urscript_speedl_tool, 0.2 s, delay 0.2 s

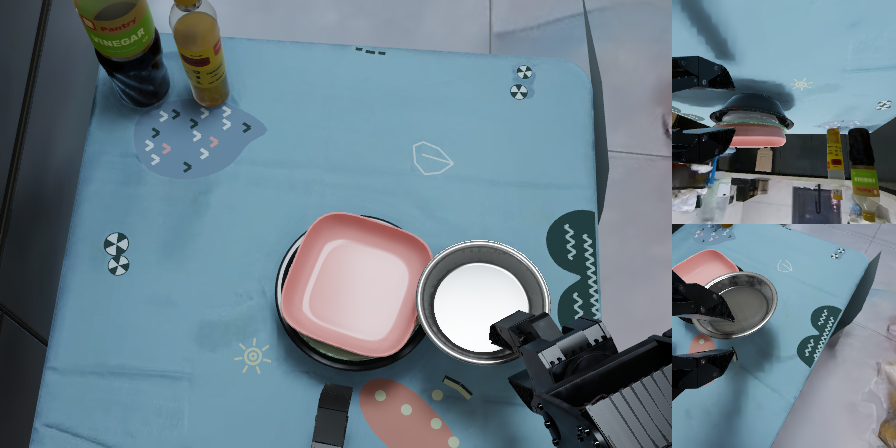R 157 802 181, -16 92 35, 41 39 -82, 7. L 0 864 146, 17 37 91, 6 -93 37, 14. Camera 924, 0 93 36, 100 0 0

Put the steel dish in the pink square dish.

speedl(in_tool([-0.108, -0.084, 0.025, -0.09, 0.03, -0.04]), a=5) # right
rq_move(255) # right
speedl(in_tool([0.000, 0.000, 0.000, 0.00, 0.00, 0.00]), a=5) # left
rq_move(210) # left
